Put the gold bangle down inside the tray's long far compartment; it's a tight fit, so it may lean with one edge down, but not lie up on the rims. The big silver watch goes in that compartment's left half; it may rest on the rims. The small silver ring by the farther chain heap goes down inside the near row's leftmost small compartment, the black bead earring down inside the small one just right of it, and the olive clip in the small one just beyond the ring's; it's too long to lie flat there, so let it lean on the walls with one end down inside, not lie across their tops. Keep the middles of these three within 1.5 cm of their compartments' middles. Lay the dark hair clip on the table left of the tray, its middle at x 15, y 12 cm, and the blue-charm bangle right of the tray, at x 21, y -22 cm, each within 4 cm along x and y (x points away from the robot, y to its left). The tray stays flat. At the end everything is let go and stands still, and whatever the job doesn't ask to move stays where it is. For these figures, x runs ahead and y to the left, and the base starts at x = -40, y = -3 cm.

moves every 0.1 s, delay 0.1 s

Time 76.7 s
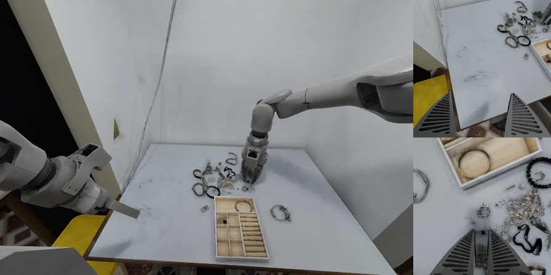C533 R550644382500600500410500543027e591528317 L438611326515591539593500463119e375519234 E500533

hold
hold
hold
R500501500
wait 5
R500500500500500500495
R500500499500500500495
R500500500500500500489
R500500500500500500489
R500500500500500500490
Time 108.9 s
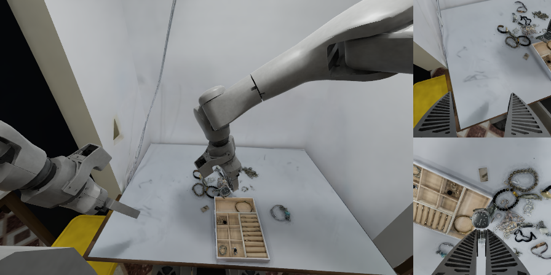C533 R529628356529595510465501594017e569512323 L438611326515591539593500463119e375519234 E500533

R503500482501515502490
R500506489500509501490e498506501
R496511496500503502490e495502501
R493511504
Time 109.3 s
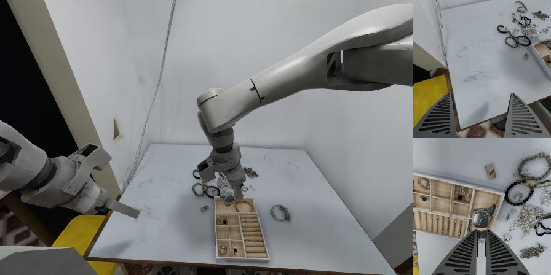C533 R531631349530595505479501598017e570516323 L438611326515591539593500463119e375519234 E500533

R492510505
R493508502
R493507503e493498500
R493506504e492495500
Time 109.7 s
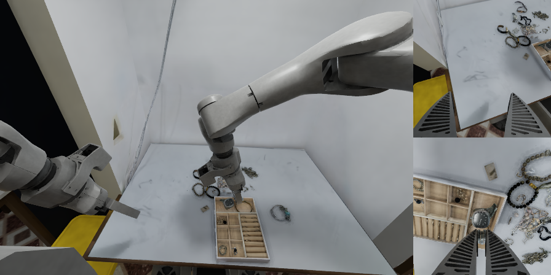C533 R532636348530595505479502598017e569517324 L438611326515591539593500463119e375519234 E500533

R490502507
R491502506
R492502504
R492503503e492494500
